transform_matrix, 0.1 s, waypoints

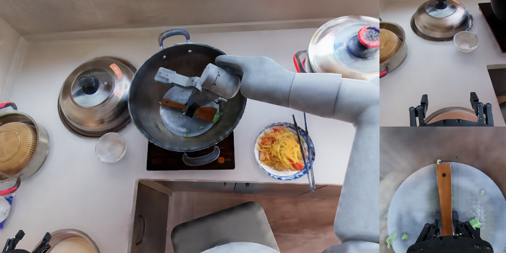R 517 -56 81, 28 38 -88, 80 -60 0, 21. L 259 425 208, 76 -31 -57, -37 -93 1, 70. Camera 146 -56 874, 36 1 -93, -31 -94 -13
right matrix: 0.528 0.802 0.279 0.517 0.708 -0.598 0.376 -0.056 0.469 -0.001 -0.883 0.081; gripper: 0.021
left matrix: 0.535 -0.370 0.760 0.259 -0.204 -0.929 -0.308 0.425 0.820 0.010 -0.572 0.208; gripper: 0.070

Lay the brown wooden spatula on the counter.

right matrix: 0.530 0.802 0.276 0.516 0.705 -0.597 0.382 -0.056 0.471 -0.008 -0.882 0.081; gripper: 0.000
